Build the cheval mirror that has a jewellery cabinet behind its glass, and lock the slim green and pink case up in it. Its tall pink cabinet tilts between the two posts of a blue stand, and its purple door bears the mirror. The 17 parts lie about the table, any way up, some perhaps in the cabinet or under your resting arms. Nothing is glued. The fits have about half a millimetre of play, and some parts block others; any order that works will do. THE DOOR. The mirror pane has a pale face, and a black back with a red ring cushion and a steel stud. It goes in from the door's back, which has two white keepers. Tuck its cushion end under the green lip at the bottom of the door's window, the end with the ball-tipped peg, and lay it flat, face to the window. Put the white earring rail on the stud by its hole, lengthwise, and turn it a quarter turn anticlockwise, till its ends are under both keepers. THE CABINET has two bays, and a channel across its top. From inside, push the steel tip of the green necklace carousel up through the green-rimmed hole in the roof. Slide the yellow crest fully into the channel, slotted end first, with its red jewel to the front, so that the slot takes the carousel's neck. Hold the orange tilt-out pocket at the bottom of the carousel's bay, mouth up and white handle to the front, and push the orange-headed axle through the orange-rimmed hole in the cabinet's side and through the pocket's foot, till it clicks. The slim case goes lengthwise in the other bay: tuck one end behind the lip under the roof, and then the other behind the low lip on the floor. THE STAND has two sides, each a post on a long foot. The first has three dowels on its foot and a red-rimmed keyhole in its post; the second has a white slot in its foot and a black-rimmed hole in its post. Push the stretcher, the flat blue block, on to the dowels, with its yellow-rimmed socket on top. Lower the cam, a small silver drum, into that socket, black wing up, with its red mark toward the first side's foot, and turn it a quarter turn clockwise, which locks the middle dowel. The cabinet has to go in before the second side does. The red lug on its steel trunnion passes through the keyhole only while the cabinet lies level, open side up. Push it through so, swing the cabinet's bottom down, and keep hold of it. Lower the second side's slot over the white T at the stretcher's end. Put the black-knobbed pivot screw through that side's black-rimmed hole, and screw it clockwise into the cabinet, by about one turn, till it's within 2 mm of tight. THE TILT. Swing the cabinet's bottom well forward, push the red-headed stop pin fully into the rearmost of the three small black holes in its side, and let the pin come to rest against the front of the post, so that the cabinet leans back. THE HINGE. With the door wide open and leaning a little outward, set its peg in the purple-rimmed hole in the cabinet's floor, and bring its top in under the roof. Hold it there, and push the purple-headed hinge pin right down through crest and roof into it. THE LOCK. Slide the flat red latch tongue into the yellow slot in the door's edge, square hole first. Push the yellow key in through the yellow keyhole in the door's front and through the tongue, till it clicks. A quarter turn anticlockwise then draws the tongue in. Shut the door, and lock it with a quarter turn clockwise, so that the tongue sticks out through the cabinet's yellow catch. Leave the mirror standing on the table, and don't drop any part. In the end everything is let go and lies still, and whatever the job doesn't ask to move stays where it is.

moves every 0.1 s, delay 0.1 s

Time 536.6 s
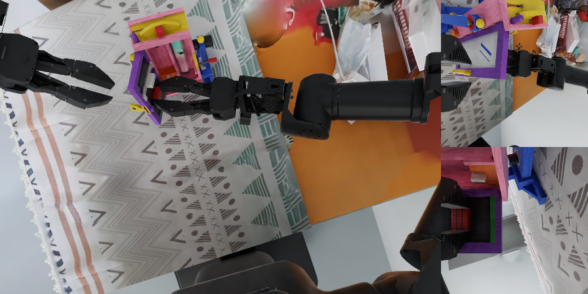C588 R463670282401514508488471405032e599617263 L445648279579558478495470405026e390611210

L499516498498505502500
L498513498499504501500
L499510499499503501500e504495507
L499509499499502501500e503493506
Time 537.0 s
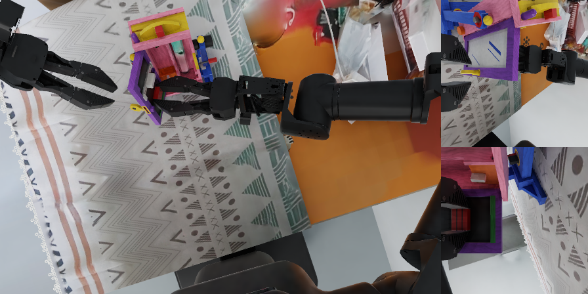C588 R463670282401514508488471405032e599617263 L445653278576558472489468406026e392612213

L498508500499502502500
L498507500499502501500
L499507500499503501500
L499507499
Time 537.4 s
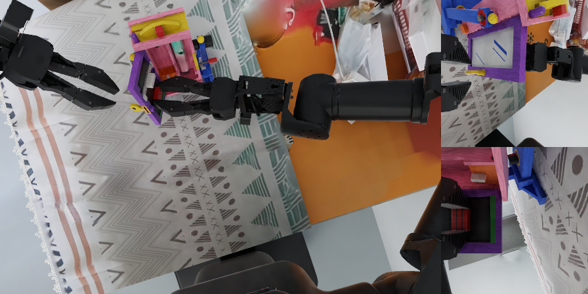C588 R463670282401514508488471405032e599617263 L444656278574559468486467407026e394611215

L500505499e501495503
L499502500e500494501
L497501501
hold
